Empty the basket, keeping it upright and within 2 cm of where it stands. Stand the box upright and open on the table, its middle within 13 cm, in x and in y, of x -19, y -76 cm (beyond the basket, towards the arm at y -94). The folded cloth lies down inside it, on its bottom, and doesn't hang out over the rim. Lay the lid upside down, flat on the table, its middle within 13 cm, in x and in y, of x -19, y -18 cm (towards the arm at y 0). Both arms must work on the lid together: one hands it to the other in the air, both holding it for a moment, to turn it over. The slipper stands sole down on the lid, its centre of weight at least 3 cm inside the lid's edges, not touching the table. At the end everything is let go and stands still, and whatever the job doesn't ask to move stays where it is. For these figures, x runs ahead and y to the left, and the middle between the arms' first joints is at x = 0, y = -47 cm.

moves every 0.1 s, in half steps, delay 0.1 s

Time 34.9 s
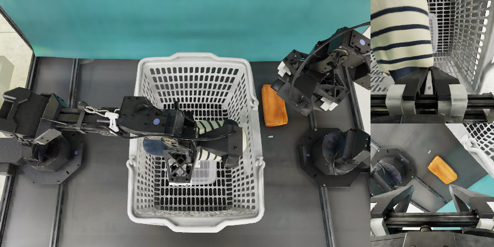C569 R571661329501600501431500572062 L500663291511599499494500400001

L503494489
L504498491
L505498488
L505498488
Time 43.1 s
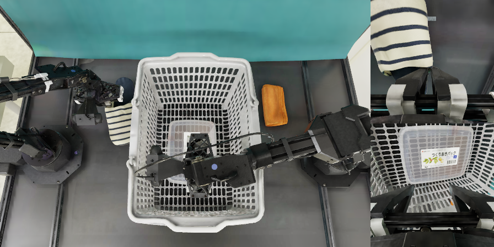C569 R509690294503594533502467594062 L435725353513599503401513502001

R488498501503502505500 L486540487493496506500
R488496503 L486538487493498506500
R491494504 L485536487491498506500
R491492504503502503500 L486536485491498506500
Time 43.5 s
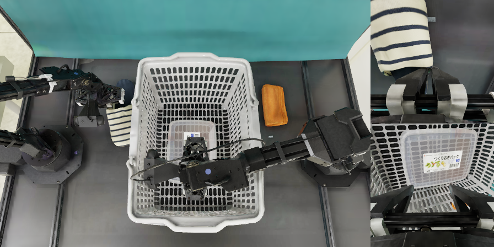C569 R507693294504594534502466594062 L435728353513599503401513502001

R491494504 L486534487493498504500
R493490504 L486532485493498504500
R495484503501500506500 L484526485493498506500
R497480505502500508500 L484522485493498506500
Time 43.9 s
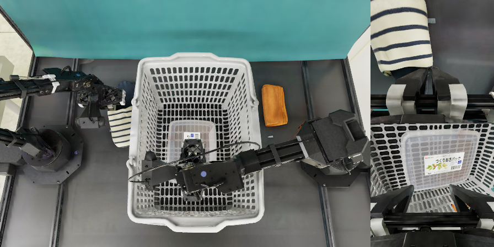C569 R506696293505594534501465594062 L435731353513599503401513502001

R497480505502500508500 L484520485493498506500
R497478505499502506500 L484520485491498506500
R499478506499502506500 L484518485493498506500
R499478506499502506500 L484520485491496506500
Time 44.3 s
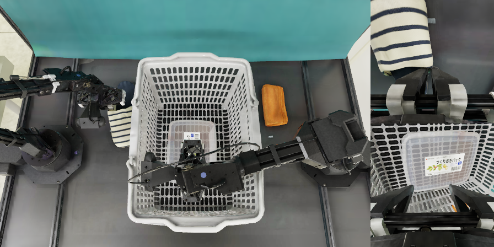C569 R506695293505594535501465594062 L435731353513599503401513502001

R499478506501502506500 L484518485493498506500
R499478506501502506500 L484518485493498506500
R498478507499502506500 L484518485493498506500
R498478507499502506500 L484518485493498506500
R498478507499502506500 L484518485491498506500
R498478509501502506500 L484518485491498506500
R498478509501502506500 L485518487493496506500
R498478509501502506500 L485518487493496506500
R498478509500502508500 L485518487493498506500
R498478509500502508500 L484518485491498506500
R498478509501502506500 L484518485491498506500
R500478508 L484518485493498506500
R500478508501500506500 L485518487493496506500
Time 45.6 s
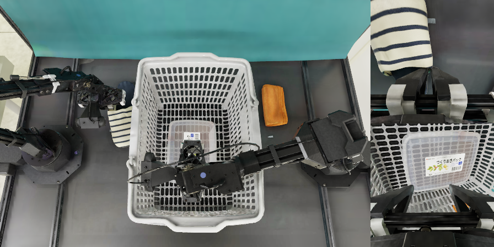C569 R506696293505594534502465594062 L435731353513599503401513502001

R498478509499500506500 L485518487493498506500
R498476509500500508500 L484518485493498506500
R500476508501502506500 L484518485491498506500
R500478508 L484518485493498506500
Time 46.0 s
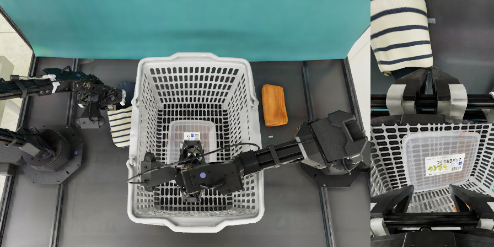C569 R505696293505594534502465594062 L435731353513599503401513502001

R500478508501500506500 L484518485493496506500
R500478508499500506500 L485518487493498506500
R498476509499500506500 L484518485493498506500
R499476506499500506500 L484518485493498506500
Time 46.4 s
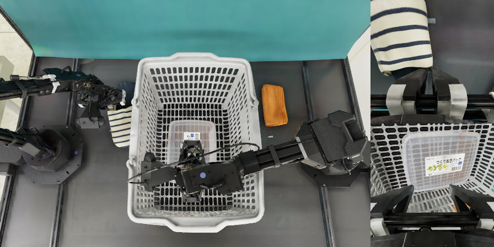C569 R506696293505594534502465594062 L435731353513599503401513502001

R502478508501500506500 L484518485491498506500
R500494500501500506500 L484518485493498506530
R498512492503498505500 L484518485493498506530
R499536480505498505500 L485518487493498506520
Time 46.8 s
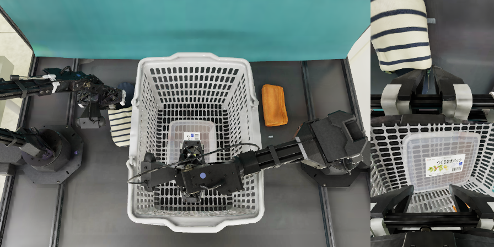C569 R505697293504594535502465594062 L435731353513599503401513502018

R500552475507498504500 L484518485493498506500
R502552481505496505500 L484498485493498506500
R501546494505498505500 L484478485493498506500
R499538504 L487458489493496504500
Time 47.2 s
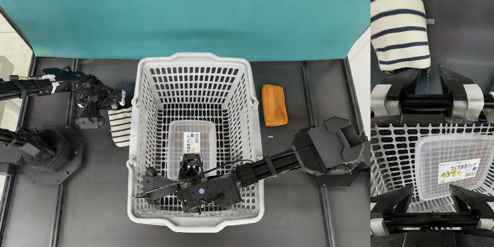C569 R505707288503593537500463593062 L434730352513599502401512502029

R500538508 L492448492495496503500
R501534514 L494442493495496503470
R500532518503500503500 L493440496495498505470
R498514527507500504500 L495434495496498507484
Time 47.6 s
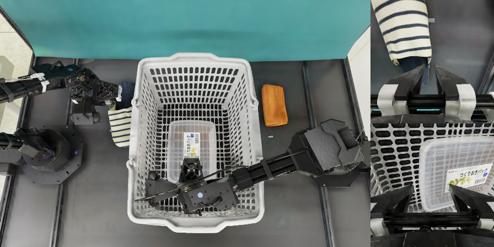C569 R505716288503592538500462592062 L434720352512599502401512502008

R499498537511500503500 L495428495496498507500
R499486539511502503500 L497434495496498507500
R499484546513502503500 L497434495494498510500
R499480554517504504500 L497430495494498510500
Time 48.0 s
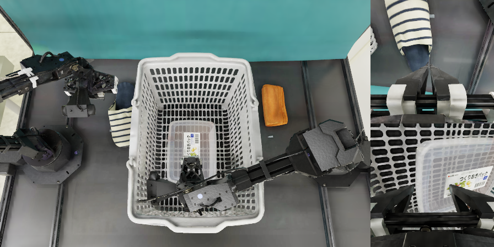C569 R505719291502590543498457590062 L433706352509600502400509501000

R500480560519504503500 L499424496496500509500
R500482549514504505500 L499448496496500507500
R501480553514504505500 L501448494496496507500
R499478556517504504500 L500440492496492507500
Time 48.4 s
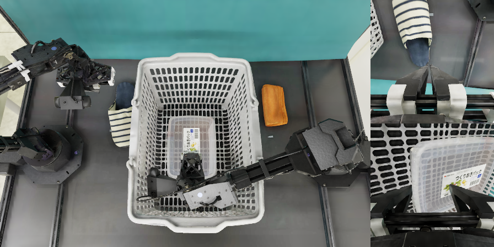C569 R505719297502586550498450586062 L433694352506600502400506501000

R499476562519502503500 L502428491496492509500
R500478551516502504500 L501450494496496507500
R503478561519504503500 L502454485495482505500
R501474572524504504500 L503452479495466505500
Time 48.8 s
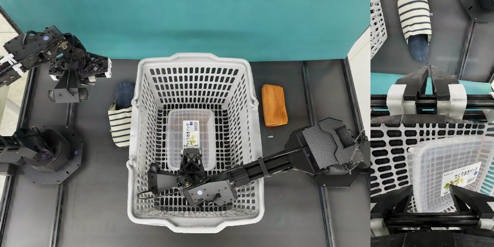C569 R505718303502581558498442581062 L433682351503600502400503495000

R501470580526504506500 L505454472495460505500
R502470582528504504500 L507462471495458503500
R501458564519504503500 L507468469495458503500
R503448545512502505500 L507470471497458503500
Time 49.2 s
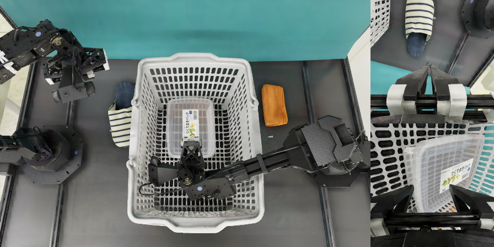C569 R505717312502573568498432573062 L433673346502600502405502470000

R503438530505502505500 L507470469495458503500
R502428524503502505500 L507470471495458503500
R500418525502502508500 L507472471497458503500
R496416526502502510500 L509470471496458501500
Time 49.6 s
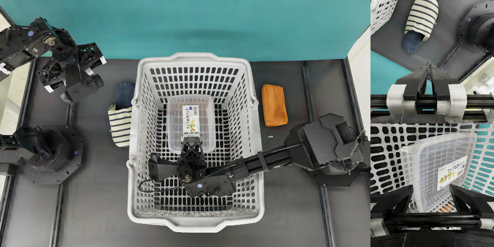C569 R506712314503571571496430571063 L434666341501600502419502441000

R496414526502504510500 L512472464498460500500
R496416528502504510500 L515474459500458498500
R497416530502504510500 L523480449502460493500
R499416531502504510500 L526484440508462490500
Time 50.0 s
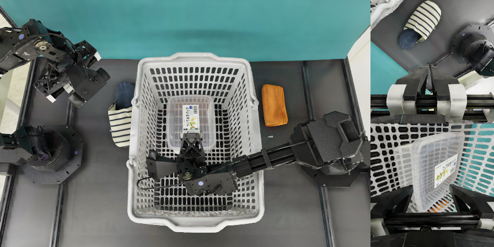C569 R506704315503571571496429571063 L435660334504600503439505421000

R499436521502504510477 L531488433510464489500
R499452513500504510477 L536490429514466488500
R498466509500504510474 L536490429513466486500
R499472506502502510486 L538492429515468486500
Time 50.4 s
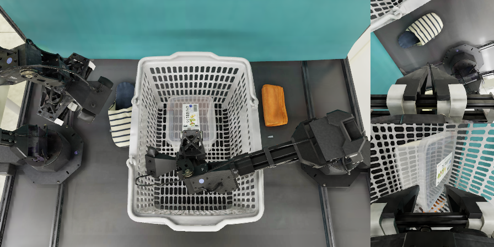C569 R506701315504571570496430571038 L439657323510599511459514410000

R499474504502502510481 L537490431515468486500
R499478506502502508487 L534494436514470490500
R500478508502502508492 L528498454511478495500
R500480508502502508482 L524500463512482497500
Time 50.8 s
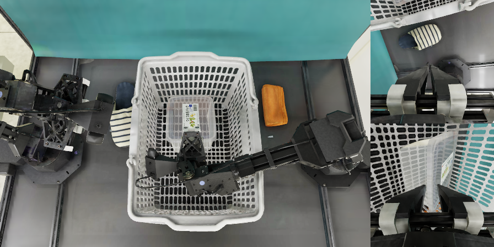C569 R506701314503571570497430571017 L443655311517596521479524405000

R499482506502502508483 L521500468510482498500
R502484508503502505489 L519502469510484498500
R502484508503502505489 L519502475508486498500
R502486508503502505489 L516504480506490501500
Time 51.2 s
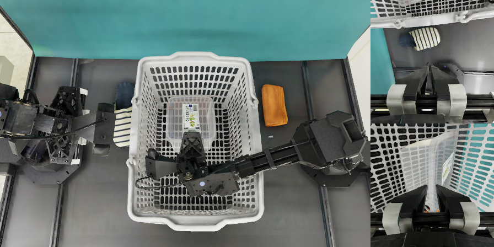C569 R506701313503571570498430571011 L446653305518595527491529405000

R501484506 L515504484506490501500
R502486508 L513506485506490501500
R501486506 L514504482506492501500
R501488504 L512504483506492501500
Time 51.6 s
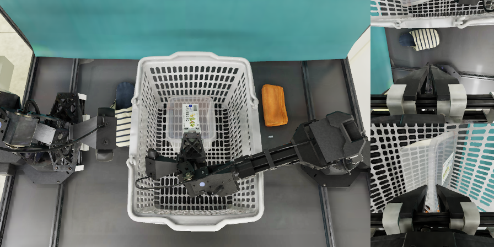C569 R505701313502571571499429571011 L447653302519594530497531405000

R501488506 L511506487506494501500
R501486506 L509508494505496503500
R501486506 L509508496
R501486506 L508508498
